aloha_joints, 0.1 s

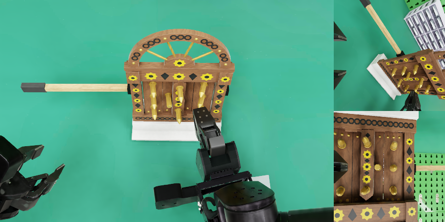R joints -56 -22 107 -100 -13 64 -54, 534 -9 142, 97 25 0, 0 0 100, 0. L joints -56 93 -91 -131 59 10 9, 411 268 184, 71 -41 -57, -61 -76 -21, 45. Camera 140 55 832, 50 0 -86, 1 -100 0
[-0.983, 1.630, -1.596, -2.289, 1.037, 0.177, 0.159, 0.43, -0.985, -0.392, 1.864, -1.751, -0.231, 1.119, -0.934, 0.00]

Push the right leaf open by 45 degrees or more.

[-0.983, 1.630, -1.596, -2.289, 1.037, 0.177, 0.159, 0.43, -0.987, -0.372, 1.859, -1.727, -0.233, 1.113, -0.925, 0.00]
